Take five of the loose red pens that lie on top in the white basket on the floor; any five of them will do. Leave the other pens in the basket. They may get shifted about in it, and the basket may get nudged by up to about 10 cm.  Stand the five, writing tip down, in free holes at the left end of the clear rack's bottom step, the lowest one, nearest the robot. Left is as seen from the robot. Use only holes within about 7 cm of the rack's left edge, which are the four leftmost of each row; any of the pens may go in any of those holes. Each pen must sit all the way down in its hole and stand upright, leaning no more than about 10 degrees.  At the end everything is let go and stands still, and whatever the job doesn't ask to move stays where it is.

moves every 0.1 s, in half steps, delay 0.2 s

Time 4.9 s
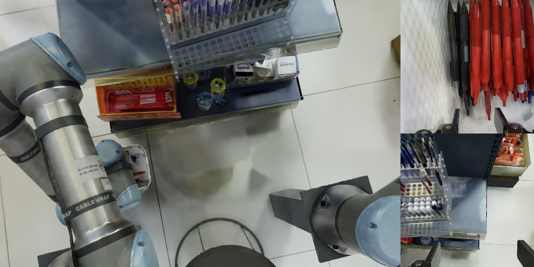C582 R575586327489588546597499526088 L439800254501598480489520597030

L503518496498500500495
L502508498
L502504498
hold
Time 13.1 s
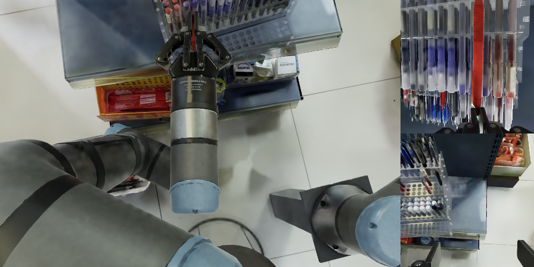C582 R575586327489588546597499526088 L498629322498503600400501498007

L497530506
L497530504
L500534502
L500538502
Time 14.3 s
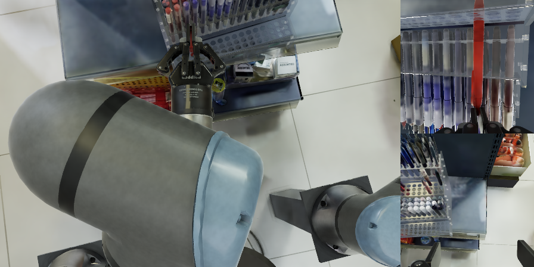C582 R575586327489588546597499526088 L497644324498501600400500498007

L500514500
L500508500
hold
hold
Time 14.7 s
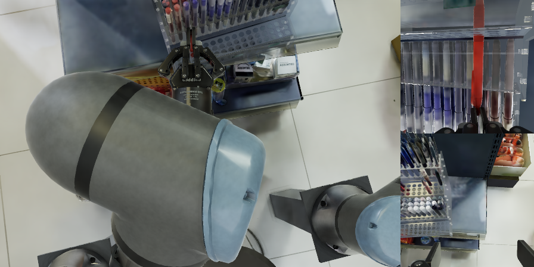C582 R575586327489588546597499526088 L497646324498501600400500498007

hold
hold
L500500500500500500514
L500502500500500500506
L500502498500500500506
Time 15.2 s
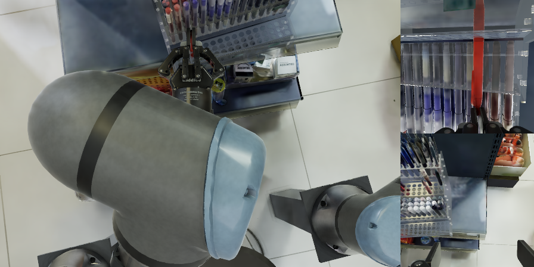C582 R575586327489588546597499526088 L497647324498501600400500498007

L501502496500500500505
L500498470
L500494445
L494506402491506507500
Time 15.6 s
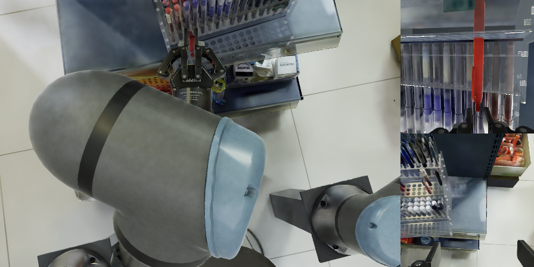C582 R575586327489588546597499526088 L497647323498501600400500498014

L489516367482510516500
L477542365466518527500
L469566376454526538500
L462584401443530546500
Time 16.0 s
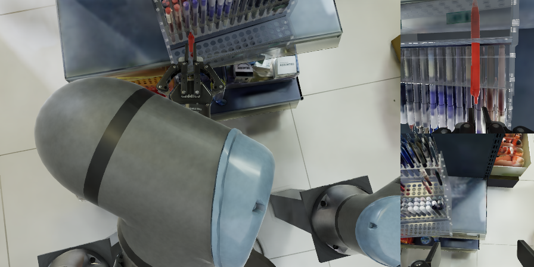C582 R575586327489588546597499526088 L497649311501506600400496501012

L459596423438534552500
L459600437434534553500
L457602447431536555500
L456604453431536555500
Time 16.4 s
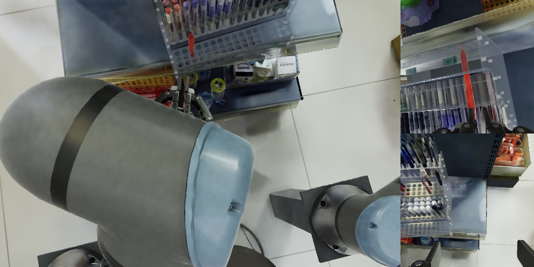C582 R575586327489588546597499526088 L493657301509526596403481514012

L456604457431536555500
L453610459432536553500
L451614461432536553500
L441632459434536551500
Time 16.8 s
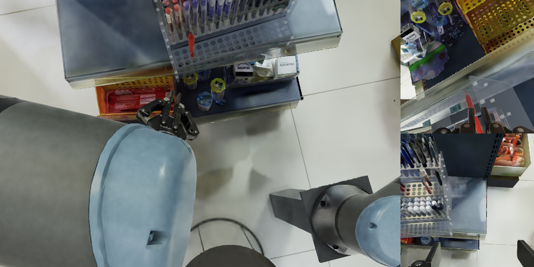C582 R575586327489588546597499526088 L488670296512555583413466535012

L434648456434536549500
L420672454444534540500
L410690451451532533500
L403706447454532528500
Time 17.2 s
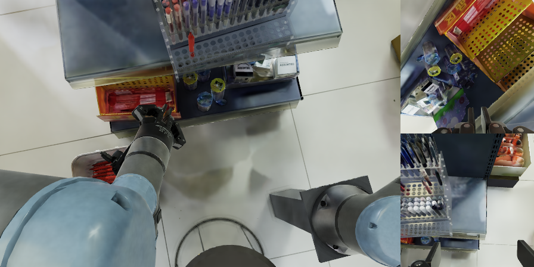C582 R575586327489588546597499526088 L480688291507580560430461560012

L399712445454534524500
L395716440452536523500
L394718438450540523500
L392718434448540525500
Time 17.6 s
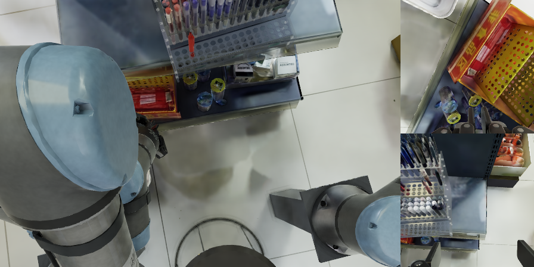C582 R575586327489588546597499526088 L470709286504589544442466574012

L391716430448542525500
L390716423448542525500
L388712419448540523500
L391704415453536519500
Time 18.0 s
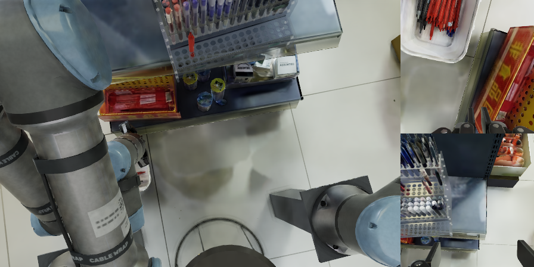C582 R575586327489588546597499526088 L455739278499598522461480590012

L393696414459532518500
L407672420468524513500
L418652425478518509500
L436618440487510506500
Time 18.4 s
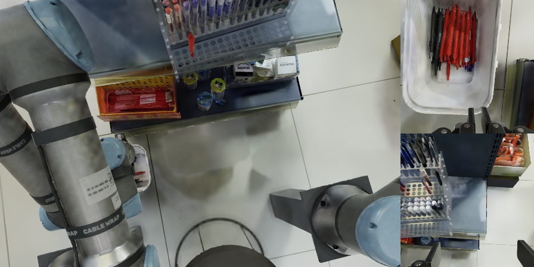C582 R575586327489588546597499526088 L442763268492600504476495597012

L450590452493506503500
L468558467
L481534481
L490518488
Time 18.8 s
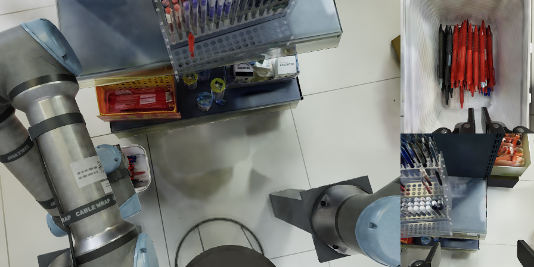C582 R575586327489588546597499526088 L434777261490599499480499598012

L495508495
L496504497
hold
hold
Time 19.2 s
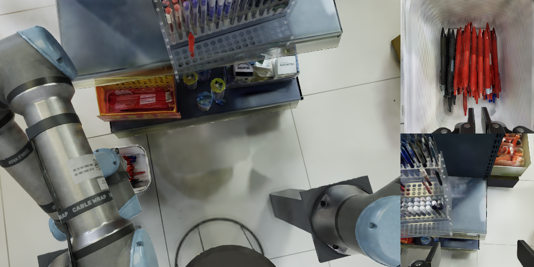C582 R575586327489588546597499526088 L433779260490599498481500598012

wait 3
L503524494499502494500
L504548486500506488500
L505584480499510478500
L506614475500514470500
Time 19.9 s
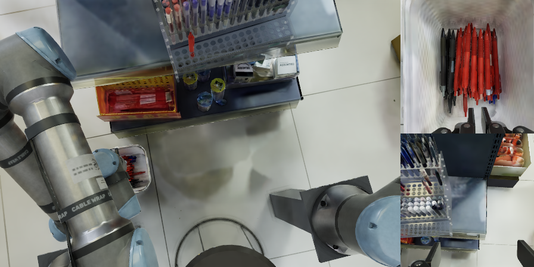C582 R575586327489588546597499526088 L433780260490600498481500598012

L505622477502512474500
L505624480501508480500
L506604487502506488500
L503586490501502494500
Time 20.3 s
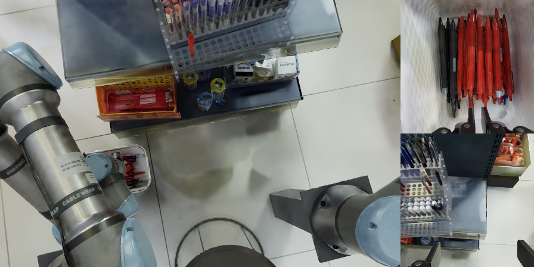C582 R575586327489588546597499526087 L433792257500600498485502599012

L503558494
L503536496
L502520498
L502510498
